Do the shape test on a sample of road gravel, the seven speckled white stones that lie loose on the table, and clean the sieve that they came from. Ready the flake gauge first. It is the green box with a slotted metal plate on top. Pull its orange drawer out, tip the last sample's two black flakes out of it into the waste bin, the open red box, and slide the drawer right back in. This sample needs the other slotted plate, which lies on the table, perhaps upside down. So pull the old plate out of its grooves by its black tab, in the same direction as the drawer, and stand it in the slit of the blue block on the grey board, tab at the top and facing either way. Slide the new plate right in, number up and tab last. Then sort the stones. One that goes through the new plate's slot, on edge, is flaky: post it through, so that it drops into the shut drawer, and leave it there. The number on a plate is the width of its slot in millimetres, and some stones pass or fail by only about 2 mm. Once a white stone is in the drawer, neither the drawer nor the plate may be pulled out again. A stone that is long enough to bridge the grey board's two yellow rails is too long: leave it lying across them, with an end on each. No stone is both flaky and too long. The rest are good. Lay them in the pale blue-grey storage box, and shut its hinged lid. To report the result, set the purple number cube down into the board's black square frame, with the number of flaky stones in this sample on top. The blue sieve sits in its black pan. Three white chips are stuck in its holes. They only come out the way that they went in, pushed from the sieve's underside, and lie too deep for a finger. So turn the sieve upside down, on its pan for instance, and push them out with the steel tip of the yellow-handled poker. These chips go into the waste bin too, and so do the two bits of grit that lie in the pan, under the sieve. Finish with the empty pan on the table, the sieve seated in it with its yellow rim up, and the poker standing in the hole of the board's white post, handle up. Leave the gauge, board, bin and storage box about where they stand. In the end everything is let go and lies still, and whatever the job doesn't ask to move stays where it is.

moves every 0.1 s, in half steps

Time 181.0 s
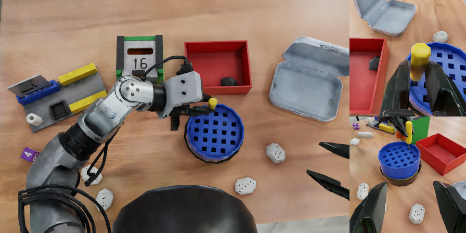C575 R561628266419535547552504586049e584599202 L521641293589545503504499400016e450623257

L500508500
L500508500
L500508500
L500508500
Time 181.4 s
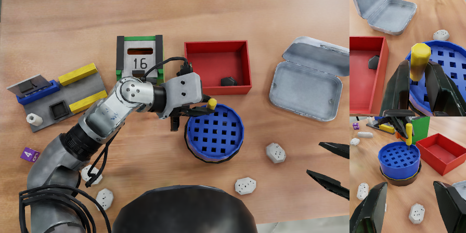C575 R561628266419535547552504586049e584599202 L521642293589545503504499400016e450623256

L500508500
L500508498
L500506500
hold
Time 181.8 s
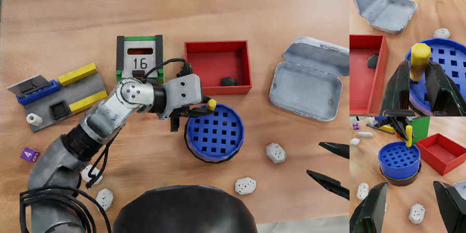C575 R561628266419535547552504586049e584599202 L521643293589545503504499400016e450624256

hold
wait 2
L500490498
L500482498
L500468500
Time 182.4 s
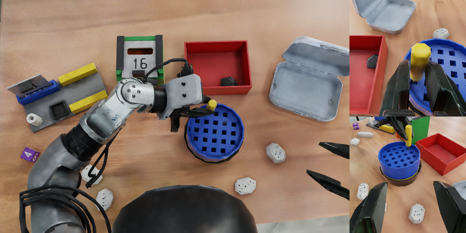C575 R561628266419535547552504586049e584599202 L521642292589546503503500400016e450623257

L500456502
L498450500
L498452500
L507468495
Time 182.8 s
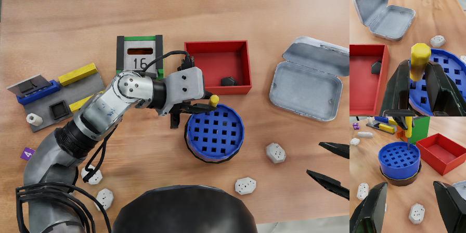C575 R561628266419535547552504586049e584599202 L521635292589546503503500400016e450620258

L513484491
L517492490
L517494490
L515494491
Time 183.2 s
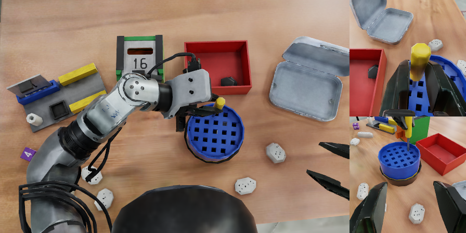C575 R561628266419535547552504586049e584599202 L524634290589546503503500400016e451620259

L513494493
L509496495
L509496495
L511496495
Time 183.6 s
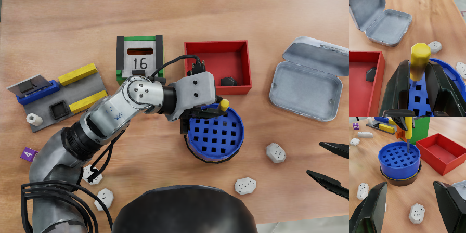C575 R561628266419535547552504586049e584599202 L526633289589546503503500400016e452621259

L511498493
L509498495
L509498495
L509500495
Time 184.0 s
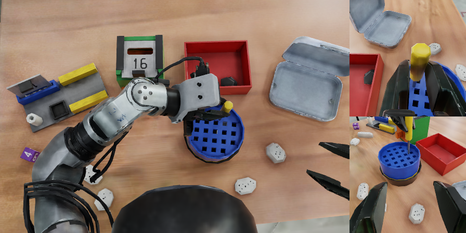C575 R561628266419535547552504586049e584599202 L527633289589545503504500400016e453621259

L509500495
L509500495
L507500495
L507498493
